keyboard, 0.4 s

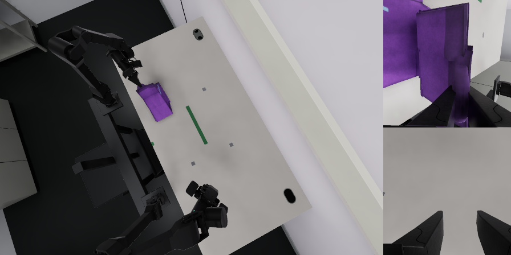R 89 671 -226, 40 89 23, 81 -22 -55, 31. L -301 732 337, 52 50 -69, 26 -87 -43, 12. Camera 879, 0 99 12, 100 0 0

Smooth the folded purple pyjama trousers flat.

L> a11 f48 w20 x12
